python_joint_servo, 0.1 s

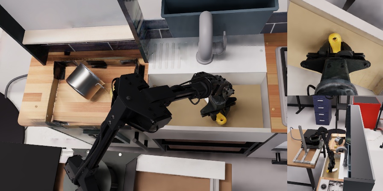R joints -48 46 4 -11 49 -68, 223 -287 -62, -16 -3 -99, -45 89 4, 24. Camera 10 -251 700, 31 23 -92, 11 -97 -20
arm.servo_j([-0.843, 0.796, 0.062, -0.184, 0.848, -1.185])
arm.gripper.move(0.024)

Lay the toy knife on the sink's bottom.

arm.servo_j([-0.854, 0.821, 0.053, -0.177, 0.832, -1.211])
arm.gripper.move(0.037)
